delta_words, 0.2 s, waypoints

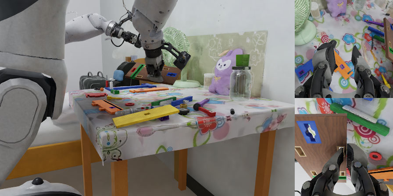R 38 111 880, 15 88 46, -43 48 -77, 5. L -34 -38 1184, 88 41 -23, -21 -10 -97, 27. Camera 207, 0 20 98, 100 0 0

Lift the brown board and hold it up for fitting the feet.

R right 33 up 25 near 25 tipaway 9 ccw 11 tipright 9 close 5 L right 2 down 11 near 59 tipnear 10 cw 16 tipright 1 close 1
